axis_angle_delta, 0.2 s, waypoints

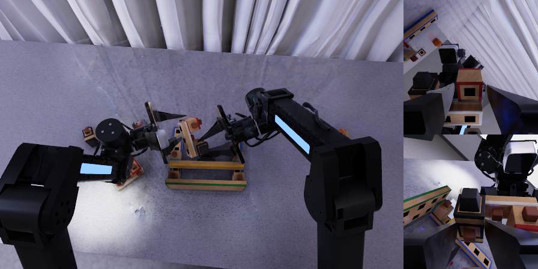R 384 4 136, -26 91 -32, 71 41 58, 33. L 437 57 152, 36 -93 -3, 74 26 62, 47. Camera 150 -6 709, 42 3 -91, 2 -100 -2

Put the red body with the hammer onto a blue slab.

right position: 0.0 -0.1 0.1; rotation: 0.42 0.15 -0.90 0.2; gripper: 1.7
left position: 0.4 -0.6 -0.2; rotation: -0.12 0.68 0.73 1.4; gripper: 4.5
